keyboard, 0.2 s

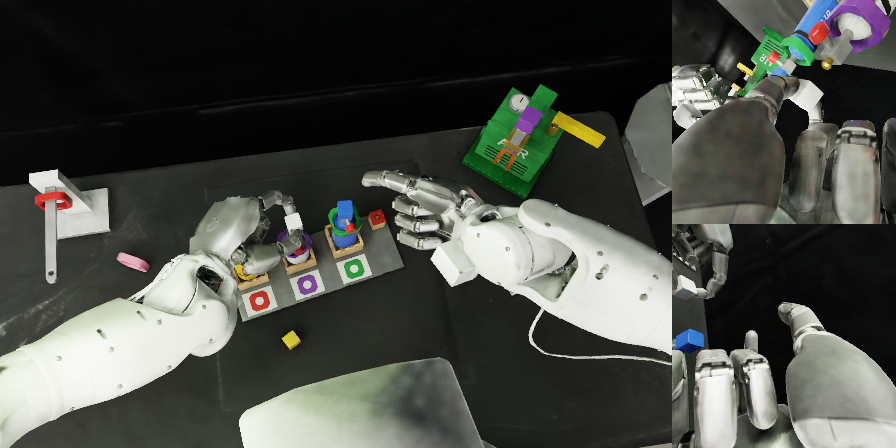R 46 761 324, -98 -5 17, -1 -96 -30, 37, tips -54 -71 200, -51 -117 200, -27 -76 100, -7 -79 93, 14 -82 84. L -62 860 301, 67 69 27, -34 -4 94, 20, tips -44 81 193, -43 109 194, -26 77 98, -6 78 94, 16 80 88. Camera 1028, 0 94 33, 100 0 0

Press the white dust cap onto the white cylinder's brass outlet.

R> z3 L> f1 s1 x20
